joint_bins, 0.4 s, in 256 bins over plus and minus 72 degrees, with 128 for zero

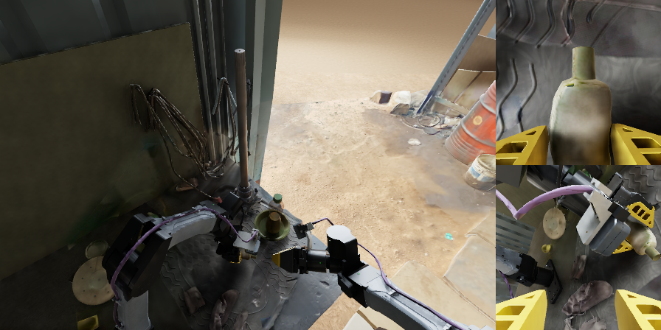R joints 27 65 27 11 -47 35, 213 -61 169, 20 93 -31, 50 -36 -79, 43. L joints -33 109 71 -42 23 69, 279 51 41, -8 -42 -90, -97 23 -2, 38. Camera -95 25 867, 69 2 -73, 4 -100 2

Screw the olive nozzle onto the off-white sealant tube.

128 128 128 129 129 128 122 128 128 127 128 128 128 0
